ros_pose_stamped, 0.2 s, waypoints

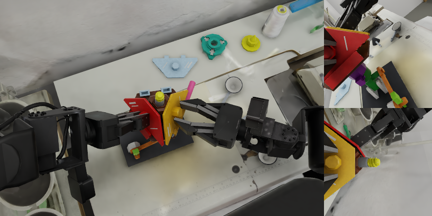R 320 -78 197, 67 72 -17, 73 -68 -1, 34. L 343 17 209, 7 -81 -58, 62 50 -61, 22. Camera 148 47 799, 32 -14 -94, -39 -92 0
right_pose: {position: {x: 0.3202, y: -0.0780, z: 0.1973}, orientation: {x: -0.702, y: -0.303, z: -0.590, w: 0.259}}
right_gripper: {position: 0.0336}
left_pose: {position: {x: 0.3435, y: 0.0166, z: 0.2087}, orientation: {x: 0.275, y: 0.846, z: -0.421, w: 0.180}}
left_gripper: {position: 0.0219}

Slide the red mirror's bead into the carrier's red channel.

right_pose: {position: {x: 0.3191, y: -0.0781, z: 0.1991}, orientation: {x: -0.700, y: -0.303, z: -0.592, w: 0.261}}
right_gripper: {position: 0.0354}
left_pose: {position: {x: 0.3435, y: 0.0166, z: 0.2087}, orientation: {x: 0.275, y: 0.845, z: -0.421, w: 0.180}}
left_gripper: {position: 0.0000}
